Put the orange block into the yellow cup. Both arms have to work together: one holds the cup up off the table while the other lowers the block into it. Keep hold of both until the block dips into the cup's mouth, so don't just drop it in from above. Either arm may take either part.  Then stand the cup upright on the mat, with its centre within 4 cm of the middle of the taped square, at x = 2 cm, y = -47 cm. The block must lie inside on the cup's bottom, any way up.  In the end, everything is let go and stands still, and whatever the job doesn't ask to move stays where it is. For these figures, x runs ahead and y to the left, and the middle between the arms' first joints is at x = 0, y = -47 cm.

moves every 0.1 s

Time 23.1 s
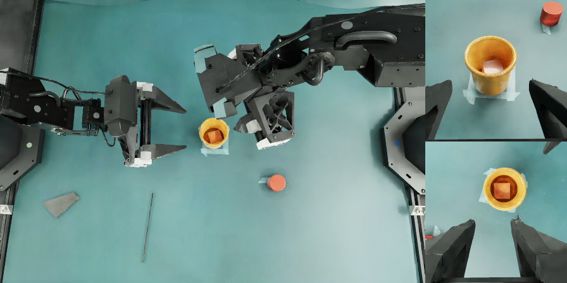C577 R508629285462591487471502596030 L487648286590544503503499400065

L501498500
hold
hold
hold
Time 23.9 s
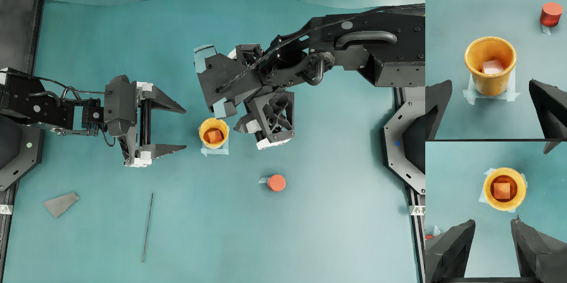C577 R508629285462591487471502596030 L487648286590544503504499400065

hold
hold
hold
hold
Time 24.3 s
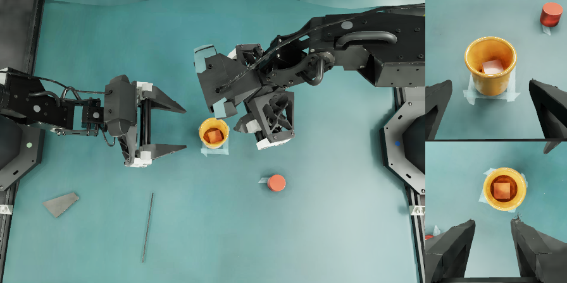C577 R508629285462591487471502596030 L487648286590544503504499400065

done
